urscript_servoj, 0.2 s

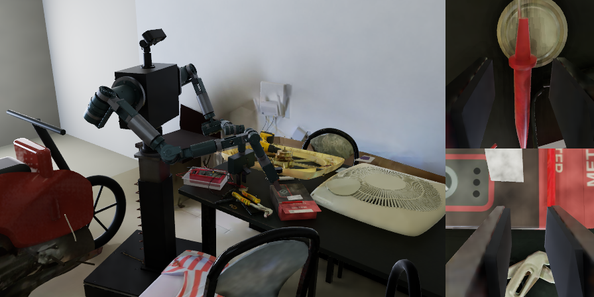R joints -38 87 52 -59 30 75 4, 668 -103 138, 41 21 -89, 46 -89 0, 18. L joints -118 -101 148 -78 -17 105 -35, 442 95 42, -1 6 -100, -44 -90 -5, 31. Camera 979 -1680 897, -32 88 -34, 94 34 0
servoj([-0.6643, 1.5236, 0.9091, -1.0352, 0.5157, 1.3009, 0.0634]) # right
rq_move(196) # right
servoj([-2.0542, -1.7649, 2.5890, -1.3584, -0.3036, 1.8282, -0.6051]) # left
rq_move(156) # left

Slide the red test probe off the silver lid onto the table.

rq_move(199) # right
servoj([-2.0514, -1.7645, 2.5959, -1.3571, -0.2966, 1.8280, -0.6097]) # left
rq_move(162) # left
